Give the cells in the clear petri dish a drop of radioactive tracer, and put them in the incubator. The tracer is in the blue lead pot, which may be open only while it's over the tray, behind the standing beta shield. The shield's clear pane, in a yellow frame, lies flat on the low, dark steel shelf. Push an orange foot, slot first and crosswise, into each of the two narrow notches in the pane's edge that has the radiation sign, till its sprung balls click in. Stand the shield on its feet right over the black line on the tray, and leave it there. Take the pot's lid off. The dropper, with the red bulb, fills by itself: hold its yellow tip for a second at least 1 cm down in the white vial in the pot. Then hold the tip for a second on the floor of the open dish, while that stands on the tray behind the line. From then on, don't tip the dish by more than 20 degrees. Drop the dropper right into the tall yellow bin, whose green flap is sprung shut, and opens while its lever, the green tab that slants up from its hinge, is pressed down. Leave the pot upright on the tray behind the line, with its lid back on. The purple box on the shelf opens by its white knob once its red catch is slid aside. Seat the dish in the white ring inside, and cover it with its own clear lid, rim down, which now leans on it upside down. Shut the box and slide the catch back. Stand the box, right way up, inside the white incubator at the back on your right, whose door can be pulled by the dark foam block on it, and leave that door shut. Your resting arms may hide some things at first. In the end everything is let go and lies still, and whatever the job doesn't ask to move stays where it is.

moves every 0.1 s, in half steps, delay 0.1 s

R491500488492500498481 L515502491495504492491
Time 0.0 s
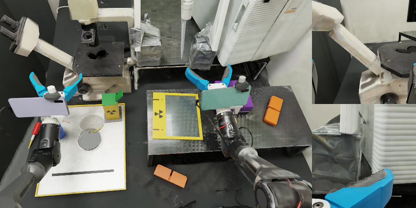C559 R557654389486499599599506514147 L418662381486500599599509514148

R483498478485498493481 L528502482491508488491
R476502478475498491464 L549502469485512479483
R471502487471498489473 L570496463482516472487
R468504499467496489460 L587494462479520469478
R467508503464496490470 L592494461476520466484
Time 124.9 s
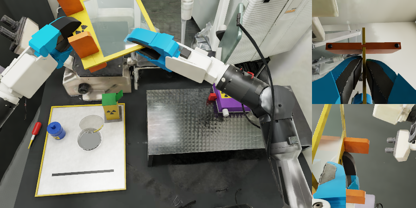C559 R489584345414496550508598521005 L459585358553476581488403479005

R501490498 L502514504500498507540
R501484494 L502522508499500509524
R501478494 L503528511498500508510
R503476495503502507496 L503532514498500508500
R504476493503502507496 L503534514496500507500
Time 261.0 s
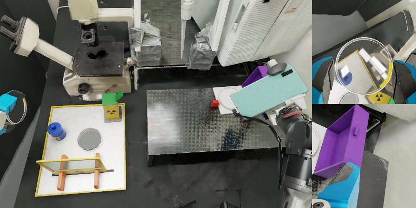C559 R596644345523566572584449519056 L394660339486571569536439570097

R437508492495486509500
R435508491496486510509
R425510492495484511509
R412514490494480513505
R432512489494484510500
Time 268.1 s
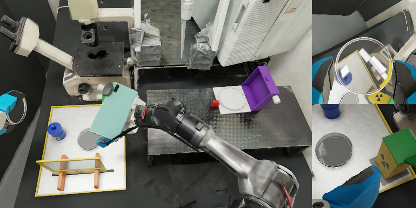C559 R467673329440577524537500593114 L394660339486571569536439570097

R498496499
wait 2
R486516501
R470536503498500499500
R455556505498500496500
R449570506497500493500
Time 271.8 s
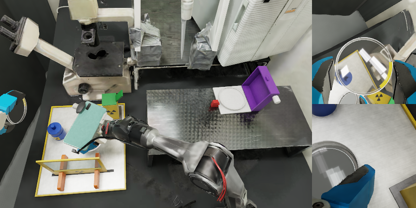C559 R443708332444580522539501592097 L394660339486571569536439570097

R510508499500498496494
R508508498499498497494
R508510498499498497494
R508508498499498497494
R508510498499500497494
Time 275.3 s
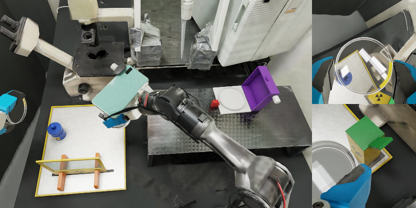C559 R476667340449579534561506579088 L394660339486571569536439570097

R594472523499522497500
R595472525501524498500
R595474525501524498500
R599482523499524497500
R601488522498524496500
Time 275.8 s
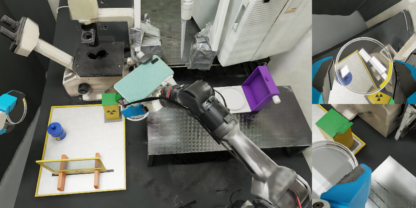C559 R492660346455579542573506568088 L394660339486571569536439570097

R600490521498524496500
R601494520498526496500
R599496519498526496500
R599496519498526496500
R602498518498526496500
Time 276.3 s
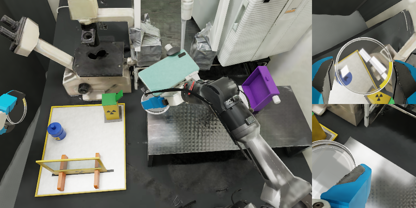C559 R510657351463580548583506555088 L394660339486571569536439570097

R603498516499526497500
R601498515500526496500
R599498514500526496500
R599496514499526497500
R600496512499526497500
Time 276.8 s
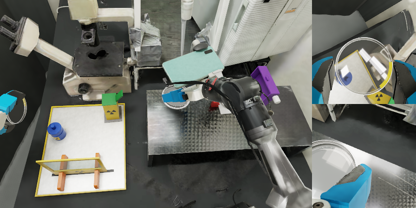C559 R528655355473580554592504539088 L394660339486571569536439570097

R600496510499526497500
R598496509499526497500
R596494508499526497500
R596496508499526497500
R596492508500526496500
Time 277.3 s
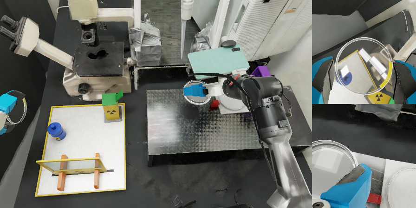C559 R547654359484580558598504522088 L394660339486571569536439570097

R596490508502526497500
R596490508502528497500
R600492510502528497500
R599494511502528497500
R597502510502526497500
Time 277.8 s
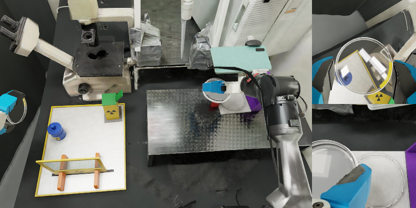C559 R565653361496580560600503504088 L394660339486571569536439570097

R589508512501524498500
R579512513499520497500
R560516509499516497500
R542524507499510497500
R532528505499508497500
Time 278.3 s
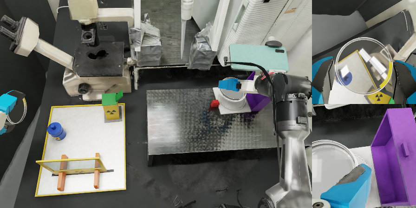C559 R579654363505580560599502490088 L394660339486571569536439570097

R528532503498506499500
R525530501498506499500
R521522501
R513520501
R512520500
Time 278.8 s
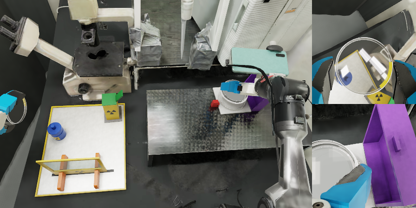C559 R582659364507580560599502487088 L394660339486571569536439570097

R512522500
R512522500
R510516499
R510508499
R510502499
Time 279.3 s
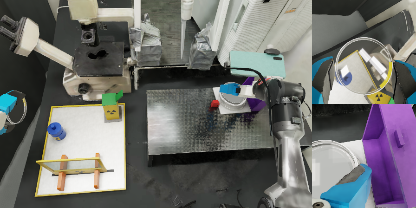C559 R582662364507580559599502487088 L394660339486571569536439570097

R510500499
R508500498
R508500498
R508500498
R509500496
R509500496
R508500498
R508500498
R508500498
R508500498
R509500496
R508500498
R507500497
R506498499
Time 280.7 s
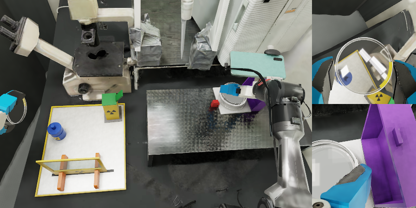C559 R583663364507580559599502486088 L394660339486571569536439570097

R506498499
R506498499
R504498498
R504498498
R504498498
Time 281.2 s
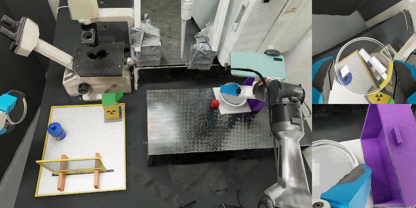C559 R583663364507580559599502486088 L394660339486571569536439570097

R508502498
R511508497501502498500
R511512497
R508512498
R506510499
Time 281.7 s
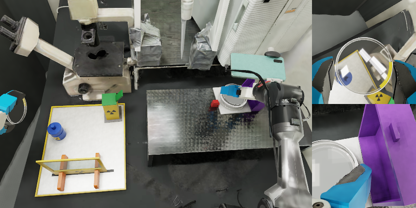C559 R584665364508580559599502485088 L394660339486571569536439570097

R506510499
R504510500
R503510499
R503506499
R502506497
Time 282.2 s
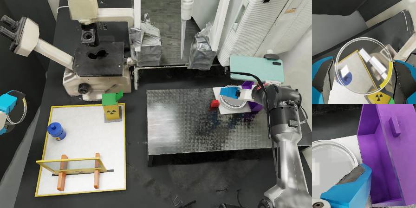C559 R584667364508580560599502485088 L394660339486571569536439570097

R502506497
R502506497
R502506497
R502506497
R502506497
R502504497
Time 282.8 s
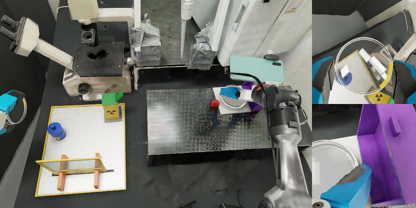C559 R584667364508579560599502485088 L394660339486571569536439570097

R502504497
R502504497
R502504497
R502504497
R502504497
R501504498
R502504497
R500504496
R499504494
R499504494
R499504494
R499504494
R499504494
R499504494
R500504496
R499504497
R499504497
R499504497
R499504497
R498504496
R499504497
R499504497
R499504497
R499504497
R499504497499502502520 L523502505501502491500
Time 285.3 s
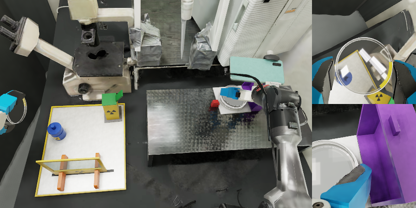C559 R584667364508579560599501485088 L394660339486571569536439570097

R499502497499502502520 L546502509502502482500
R498480499500502500511 L570502515503504472500
R499454506 L590506518501506463500
R497446512507500500500 L583506514501508468500
R479446520507498507500 L588508514500508465500
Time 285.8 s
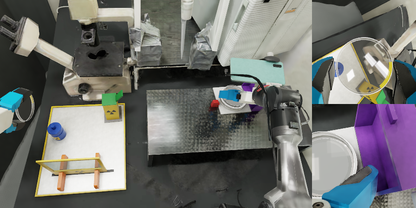C559 R585667361509582557599500484107 L402659341495570571528432568097

R461450521508496514500 L591510516500508462500
R456454522507494516500 L588514517499508464500
R436462528510492522500 L594518515497508463500
R421470533509490527500 L595516514495508462500
R412474535510490530500 L593514513495508462500
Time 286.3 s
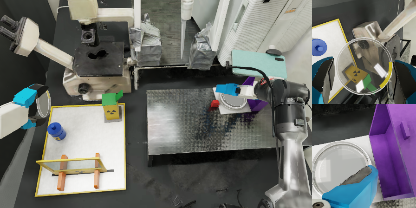C559 R578661362501581559599509486107 L417658345512567574515425565097

R408472535509490531507 L591512512495508462500
R403470536508490533507 L593510513495510462500
R398468536510488534500 L594510511494510461500
R394468531509488536500 L599506511495510459500
R392468527506488536500 L601504511493510458500
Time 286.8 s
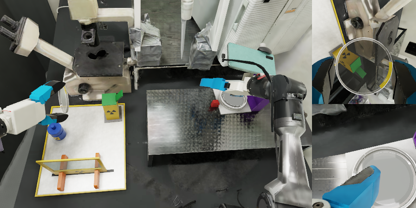C559 R562660366481578559595529491113 L433657348530561573500423564097

R403470525505490534500 L594504508494510461500
R405470517504490535506 L593500510494508461500
R404468511506490536506 L596498512493508458500
R413472508503490533500 L584496512493508463500
R412474502502490534500 L586494513494508461500
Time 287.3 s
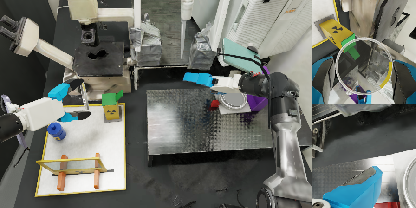C559 R545657367461572557587550497119 L451655350548553570485426566097

R409470503500490538500 L589492515492508460500
R417472501502492534500 L582494513493506463500
R414468499501492536506 L584494512491506461500
R411466497500492538506 L586494513490506459500
R420464500501494533500 L577494512491506464500
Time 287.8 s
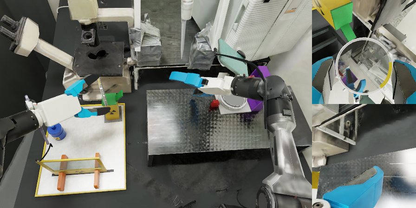C559 R531656365445564553576565501121 L464653353561543567472432568097

R417462501500494535500 L578494510490508463500
R413464500499494537500 L581494510490508463500
R419466502498494534500 L577496508490508466500
R425466501496496533500 L570498505490506470500
R435466502497498528500 L557498502491506476500
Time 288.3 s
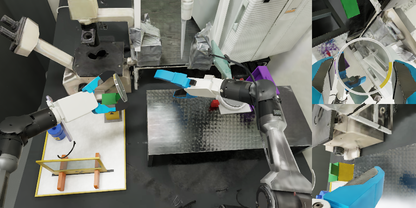C559 R514652362428551547559581503124 L480650356572529563458446573097

R444468503498498527500 L548500502492506479500
R456472506499498521500 L539502501493506484500
R463474507498500518500 L534504498496506488500
R467474508499500516500 L528506496496504491500
R471476508498500515500 L524506496495504492500
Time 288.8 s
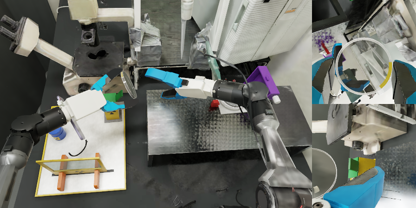C559 R505649360421543543549587502124 L486649358575523562453453574097

R476478509499502513500 L522508495494504494500
R479480508499502513500 L522508495494506494500
R478478505500502512500 L524506496495506492500
R480478506500502512500 L526502495496506491500
R480476509500500512500 L529500494496506491500
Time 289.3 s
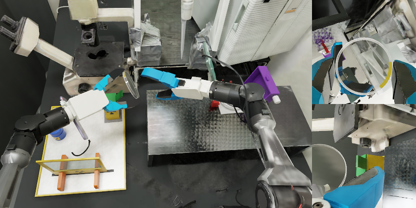C559 R501648359418539541544590501124 L488649359576521562451455575097

R485478509501502510500 L525502494495504492500
R488480512502502508500 L519506493496504495500
R491482511501502506500 L514508492498504496500
R493482512501502506500 L514508492
R493482512501504506500 L514508492
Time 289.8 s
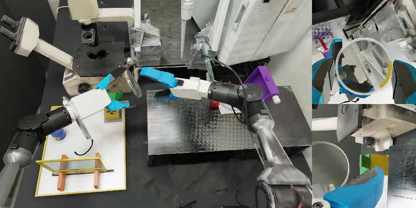C559 R500648359417538541542591501124 L490648359576519562450457575097

R494482513501504506500 L512508491
R494482513501504506500 L512510491
R494482510501502506500 L512510491497504498500
R495482511501502506500 L512508491
R494482513501504506500 L514508492
R494482513501504506500 L514508492
R494482513501504506500 L512508491
R494482513501502506500 L513508490497506498500
R494482513501502506500 L515508491497506498500
R494482513501504506500 L515508491497506498500
R494480513501504506500 L513508490497506498500
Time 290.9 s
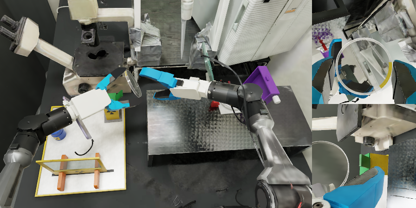C559 R500648359417538541542591500124 L490648359576519562450457575097

R494480513501504506500 L513506490497506498500
R495480511501502506500 L513506490497506498500
R495480511501504506500 L513506490
R494480513501504506500 L513506490
R494480513501504506500 L513506490
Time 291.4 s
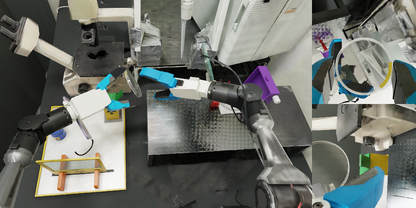C559 R500648359417538541542591500124 L490648359576519562450457575097

R494480513501502506500 L512504491
R495480511501502506500 L511504493
R494480513501504506500 L508500495
R493480512501504506500 L505498496
R493480512501502506500 L505498496
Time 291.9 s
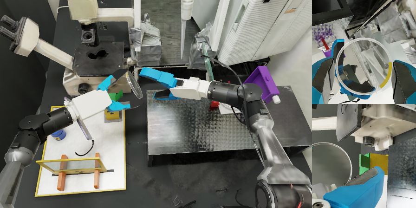C559 R500648359417538541542591500124 L491649359577519560451458577097

R494480513501504506500 L507498497
R495480511501504506500 L505498496
R494480513501504506500 L505498496
R479478511505502508500 L505498496
R468476511508502510500 L505498496
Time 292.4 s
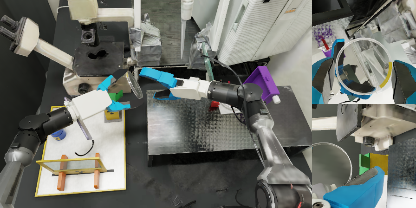C559 R499648359417538541542591500124 L491649359578519560451458577097

R461476509507502511500 L505498496
R466480510505502510500 L504498498
R473482509505502508500 L504500498
R475484506503502507500
R481486507501504506500
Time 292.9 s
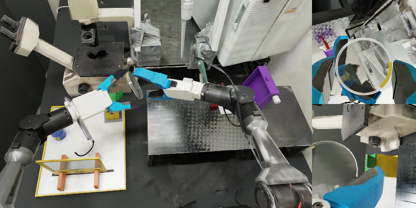C559 R494648359416535541539592504124 L491649358578519560451458577097

R481486507501504506500
R481486507501504506500
R480484506503504507500
R484482507503504507500
R490480508503504507500
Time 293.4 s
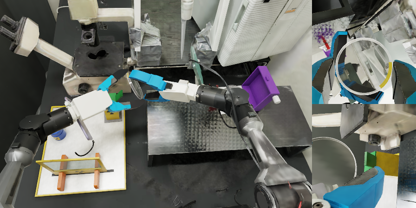C559 R491650358416535541540592503124 L492649358578519560452458577097

R494476510503504507500
R494474510503504507500
R495474509501502506500
R495474509501502506500
R493474507501502506500
R491476506501502506500
R493476507503502507500
R495474509504502505500
R493476507501502506500
R493476507501502506500
R493476507501502506500
R495476509501502506500
R493476507501502506495
R493476507501502506495
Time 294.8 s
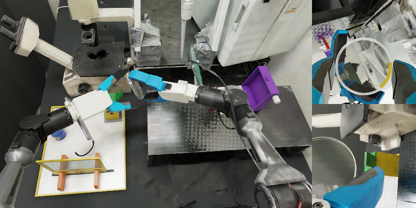C559 R490650358416534541539592503123 L492649358578519560452459577097

R493476507501502506494
R493476507502502504494
R493476507502502504494
R496478507502502504494
R498478508502502504494
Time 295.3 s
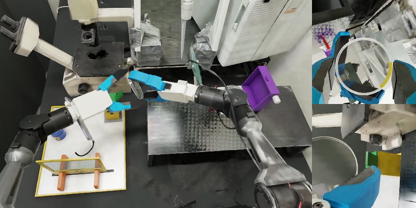C559 R490650358416534541539592503114 L492649358578519560452459577097

R498480508504502505494
R498480508502502504494
R496480507502502504494
R496480507502502504494
R496480507502502504494
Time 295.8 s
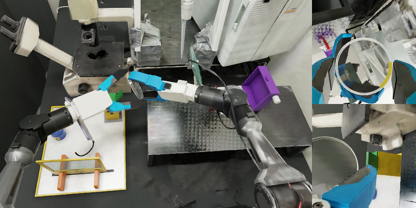C559 R490649358415534541538592503103 L492649358578519560452459577097

R498482508502502504494
R498482508502502504494
R496480507502502504494
R496480507502502504494
R496482507502502504495
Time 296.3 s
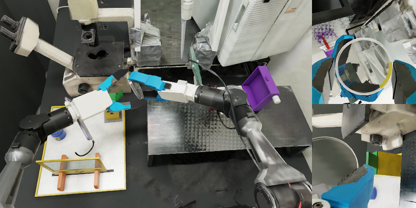C559 R490649358415534541538592503096 L492649358578519560452459577097

R498482508502502504507
R498482508
R498480508
R496480507
R496480507
R496480507
R496480507
R496480507
R496482507
R498484508
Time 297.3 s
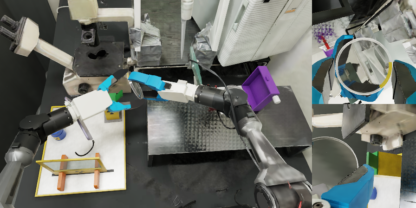C559 R490649358415534541538592503096 L492649358578519560451458577097

R499486506
R499486506
R499486506
R499486506
R499486506
R499486506
R499486506
R499488506
R500490504
R500490504
R500490504
R500490504
R500490504
R500490504
R498490503
R498492503
R498492503
R499492502
R499490502
R499490502 L501500498500500500529
R499492502 L501500498500500500529
L502498501502500501516
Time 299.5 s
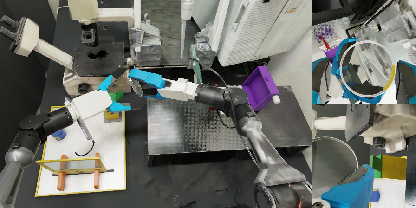C559 R490646360415531543536593503096 L492650358578520559452459577116

R501516491 L500488504
R502520489500498493500 L500486504
R502520489500498493500 L497486505
R502520489500496493500 L497486505
R502522489501496494500 L478494501
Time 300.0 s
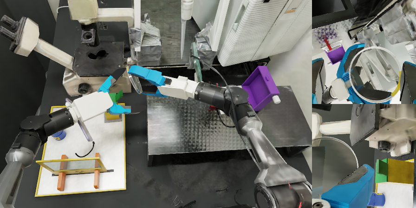C559 R489644361415530544535594503096 L492651357578521559452459578125

R503524488500496493500 L459500494
R520522494501496491500 L436494486510494504500
R539516498499498490500 L415480485515488509500
R537516497499496490500 L432472489517488510500
R548532499500500481500 L433458487519486514500
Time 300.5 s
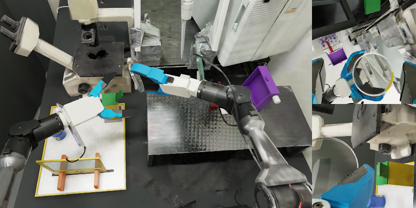C559 R492643362416530545535594503096 L483653355576522561451458576125

R555546499500502474500 L431450486520484517500
R563556501498506468500 L421446484521482520500
R569558502498506466500 L414442492519478519500
R573562503498508466500 L411442499520476517500
R578564506497508463500 L410438506520474517500
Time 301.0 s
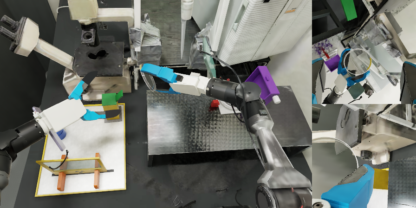C559 R502646364422540549547588502096 L469647351567524570449445567125

R559554499496506472500 L436446508516482512500
R559550499496506472500 L437444511516482512500
R567552499497506470500 L427440516518478513500
R580554504499508464500 L414432518518474516500
R563548501497506470500 L431440516516480512500
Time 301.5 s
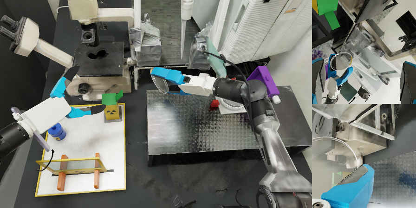C559 R513652366432552552560580498096 L456641352557524579448436557125

R567542501497508470500 L431440516516480512500
R576538502498510468500 L420436519518476513500
R588538505500512465500 L410430520518474516500
R596532508502512462500 L401424519520470517500
R602526509504514460500 L400422518521470520500
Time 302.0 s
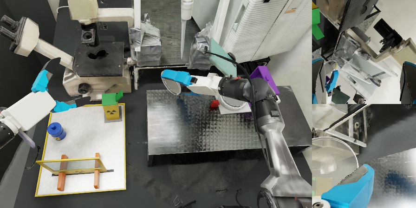C559 R524656368445562556572569494096 L444634354545523586448429547125

R598520509502514462500 L408426516520472517500
R604514507504514460500 L415430511518476516500
R610510504503516457500 L422434508517478515500
R599512500502512462500 L435440507515480514500
R599512493500512462500 L446448507513484510500
